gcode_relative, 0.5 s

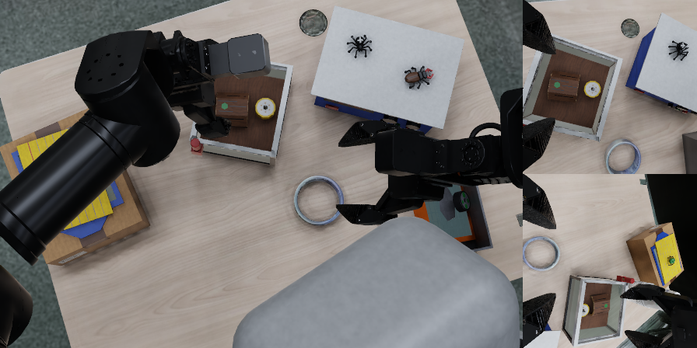R 280 -104 195, 25 59 -77, 93 -36 3, 81. L 456 9 135, -3 -33 -94, -97 22 -5, 80. Camera 157 50 1233, 15 -5 -99, -31 -95 0

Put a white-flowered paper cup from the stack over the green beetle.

T1 G91 G1 X20.4 Y47.5 Z12.0 A6.7 B-1.3 C-3.1 S81.7
T2 G91 G1 X-3.5 Y10.2 Z19.0 A-6.6 B-0.8 C8.7 S80.2
